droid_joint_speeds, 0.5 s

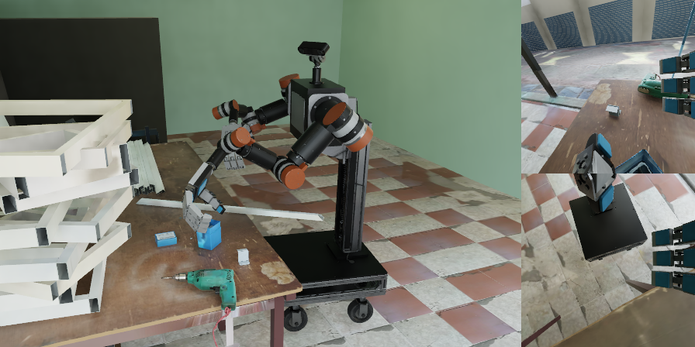R joints 162 -98 29 56 -98 51 -18, 412 -45 137, -35 -36 -87, -68 -54 50, 79, tips -101 -51 144, -124 -147 145, -98 -165 142, -69 -180 139. L joints -134 -85 -100 78 43 -67 -154, 627 639 152, -75 44 -50, 46 88 10, 104, tips -103 48 144, -135 171 142, -105 185 141, -74 197 139. Torso joints 514. Base. Head 35 36. Camera 757 2152 856, -18 -92 -34, -98 19 0

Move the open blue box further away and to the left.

[0.00, 0.00, 0.00, 0.00, 0.00, 0.00, 0.00, 0.43, 0.000, 0.000, 0.000, 0.000, 0.000, 0.000, 0.000, 0.000, 0.000, 0.000, 0.000, 0.000, 0.00, 0.00, 0.00, 0.00, 0.00, 0.00, 0.00, 0.28, 0.000, 0.000, 0.000, 0.000, 0.000, 0.000, 0.000, 0.000, 0.000, 0.000, 0.000, 0.000, 0.000, 0.013, -0.049, -0.078, 0.00, 0.00]
